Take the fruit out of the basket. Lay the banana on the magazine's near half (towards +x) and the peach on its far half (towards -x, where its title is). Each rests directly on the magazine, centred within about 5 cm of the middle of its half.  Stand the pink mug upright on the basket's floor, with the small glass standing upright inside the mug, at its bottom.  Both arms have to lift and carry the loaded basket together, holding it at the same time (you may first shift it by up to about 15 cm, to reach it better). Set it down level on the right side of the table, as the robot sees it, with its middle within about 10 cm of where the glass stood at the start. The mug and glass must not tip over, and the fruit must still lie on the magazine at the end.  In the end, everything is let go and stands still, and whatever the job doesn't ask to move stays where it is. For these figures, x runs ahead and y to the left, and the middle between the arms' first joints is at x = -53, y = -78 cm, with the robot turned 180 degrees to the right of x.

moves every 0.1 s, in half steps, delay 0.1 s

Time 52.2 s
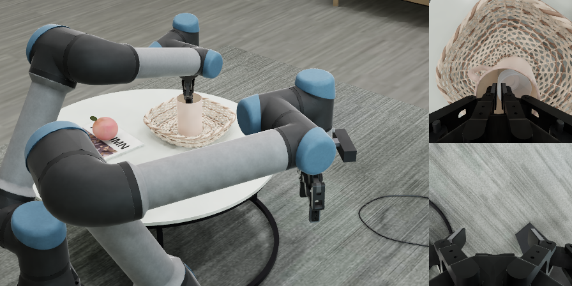C530 R552716556502600500510500400085 L483753754501598521498521402006

hold
hold
hold
hold
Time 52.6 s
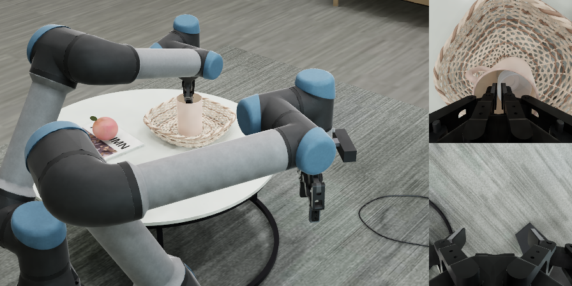C530 R552716556502600500510500400085 L483754754501598521498521402006

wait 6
L498496501500500500514
L498494501500500500506
L498494501500500500506
L500494500500500500506
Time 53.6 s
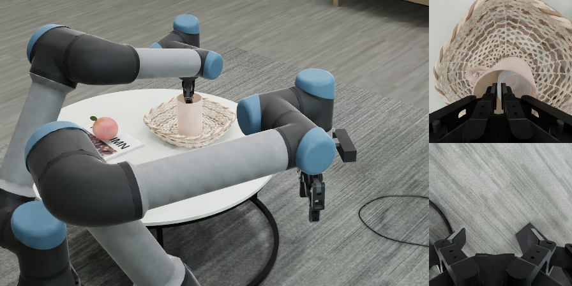C530 R552716556502600500510500400085 L483754754500598521498521402014

L501494502
L501494502
L501494502
L501494502
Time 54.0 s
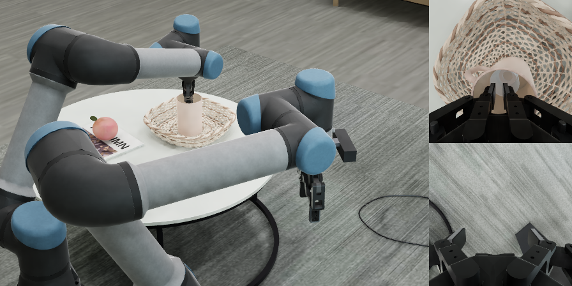C530 R552716556502600500510500400085 L483754754500598521498521402012

L501496502
hold
hold
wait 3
R495506524502498499460 L498480501
